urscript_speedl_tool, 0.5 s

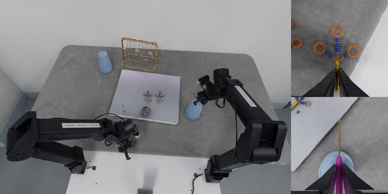R 283 716 487, -25 89 38, 85 1 52, 8. L -74 812 277, 24 97 10, 37 0 -93, 4. Camera 853, 1 82 57, 100 -2 0

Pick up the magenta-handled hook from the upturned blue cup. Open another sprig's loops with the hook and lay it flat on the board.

speedl(in_tool([0.011, -0.182, -0.035, 0.17, 0.45, -0.17]), a=5) # right
rq_move(255) # right
speedl(in_tool([0.198, -0.083, -0.150, -0.65, 0.14, -0.82]), a=5) # left
rq_move(255) # left
